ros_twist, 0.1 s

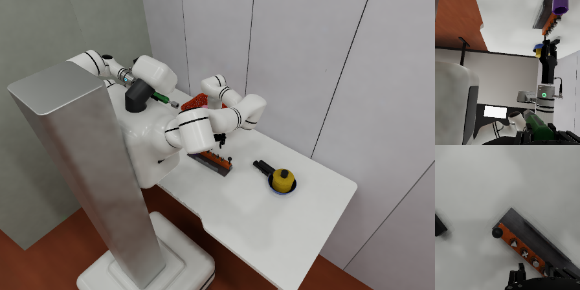R 303 -61 106, 0 0 -100, -72 69 0, 36. L 217 177 322, 2 -99 -11, 99 3 -10, 28. Camera -392 -618 1027, 55 43 -72, 62 -79 0

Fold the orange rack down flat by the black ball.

right_twist: {linear: {x: 0.008, y: -0.070, z: 0.023}, angular: {x: 0.00, y: -0.01, z: -0.68}}
right_gripper: {position: 0.036}
left_twist: {linear: {x: 0.000, y: 0.000, z: 0.000}, angular: {x: 0.00, y: 0.00, z: 0.00}}
left_gripper: {position: 0.001}
